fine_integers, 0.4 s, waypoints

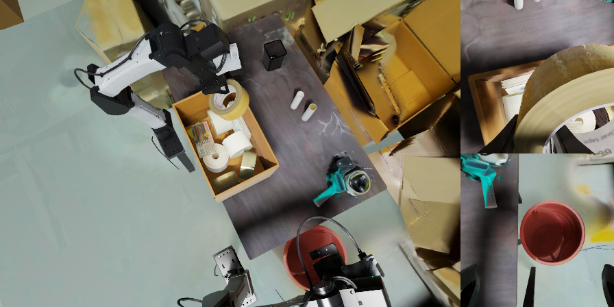R 272 -357 301, 47 -2 -88, -2 -100 1, 98. L 241 232 317, 43 -22 -87, -24 -96 13, 25. Camera 75 -122 1047, 11 22 -97, 89 -46 0
27176,-35717,30144,30339,-210,7572,9820,24122,23169,31730,28582,-3112,6988,2455

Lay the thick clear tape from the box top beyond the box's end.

27172,-35716,30149,30339,-210,7574,9820,23551,36028,34418,29420,4848,9383,0
